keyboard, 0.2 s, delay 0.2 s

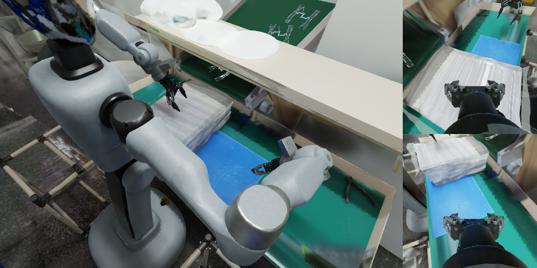R 266 759 500, -21 84 51, 90 -3 43, 102. L -81 706 830, 50 86 -9, -27 7 -96, 102. Camera 912, 1 75 67, 100 -1 0

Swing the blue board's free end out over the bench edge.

R> d7 f25 w14 k4 q7 L> d46 f2 s22 e7 j3
